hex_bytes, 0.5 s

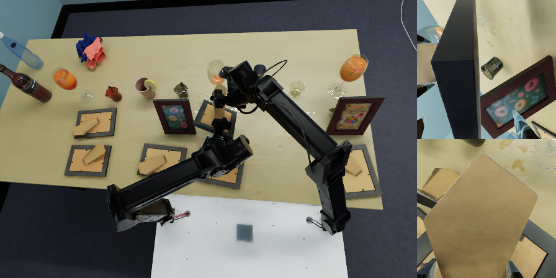R -55 753 403, -60 76 24, 80 57 21, 50. L -85 739 300, -19 56 81, -43 69 -58, 72. Camera 943, -12 93 33, 99 13 0

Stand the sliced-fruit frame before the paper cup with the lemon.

7FE8037FE800800800E9D7C88168137FA7FF804FFF
